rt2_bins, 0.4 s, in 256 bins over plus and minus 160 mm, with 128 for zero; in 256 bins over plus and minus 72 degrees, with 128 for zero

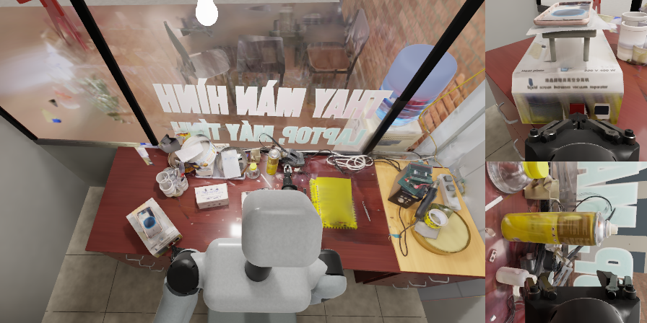R 607 -186 171, 94 -5 -35, 35 2 94, 71. L 195 428 38, 63 59 -51, 69 -73 0, 0. Camera -120 22 1423, 52 3 -86, 2 -100 -2

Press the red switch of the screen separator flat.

0 128 128 128 128 128 128 52 131 131 128 128 128 128 255
